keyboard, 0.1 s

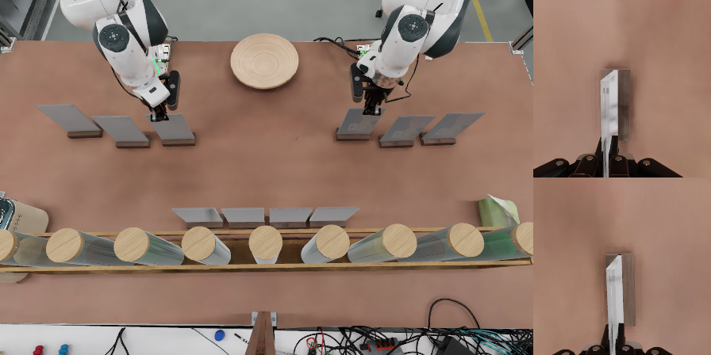R -353 863 549, 1 100 1, 2 1 -100, 7. L 347 862 571, 0 100 1, 0 -1 100, 7. Camera 1046, 0 94 35, 100 0 0

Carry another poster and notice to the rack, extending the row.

R> r4 x7 L> r4 x7
